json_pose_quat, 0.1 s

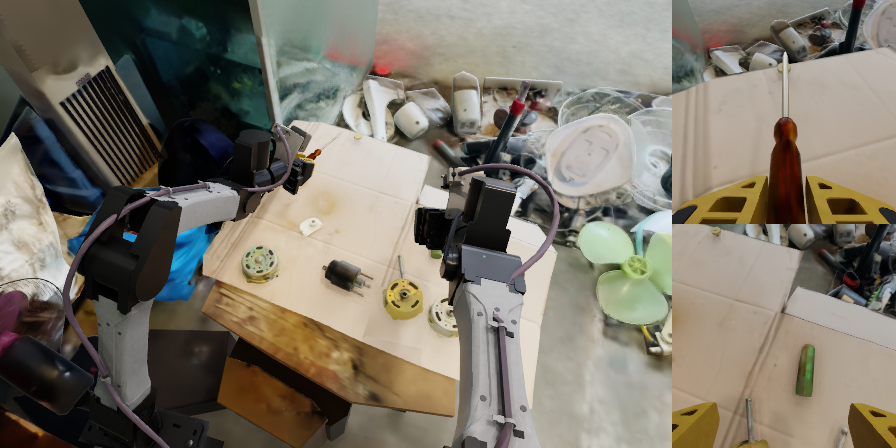R 422 -213 223, 74 13 -66, 17 -98 0, 63. L 585 95 110, 82 -39 -43, -43 -90 -1, 17. Camera 10 -113 811, 52 12 -85, 23 -97 0
{"right": {"position": [0.422, -0.213, 0.223], "rotation": [0.034, -0.908, -0.080, -0.411], "gripper": 0.063}, "left": {"position": [0.585, 0.095, 0.110], "rotation": [0.116, 0.823, -0.189, 0.522], "gripper": 0.017}}

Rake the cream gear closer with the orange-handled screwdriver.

{"right": {"position": [0.439, -0.194, 0.197], "rotation": [0.057, -0.903, -0.098, -0.414], "gripper": 0.055}, "left": {"position": [0.617, 0.096, 0.123], "rotation": [0.145, 0.801, -0.229, 0.534], "gripper": 0.012}}
